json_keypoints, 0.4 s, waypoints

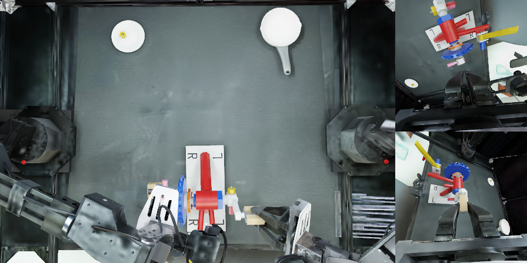R -168 -123 220, 28 76 -58, 90 0 43, 16. L -159 83 241, 0 0 -100, -97 24 0, 0. Camera -21 -3 832, 6 1 -100, 0 -100 -1
{"right": {"points": [-200.8, -214.5, 289.7, -183.9, -122.8, 212.1, -151.5, -122.7, 227.6]}, "left": {"points": [-159.2, 83.0, 360.6, -169.0, 85.2, 240.6, -149.6, 80.4, 240.6]}}

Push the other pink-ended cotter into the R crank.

{"right": {"points": [-217.8, -215.3, 281.4, -201.2, -123.3, 204.2, -169.8, -123.0, 219.1]}, "left": {"points": [-159.0, 83.5, 361.7, -168.8, 85.3, 241.7, -149.4, 80.6, 241.7]}}
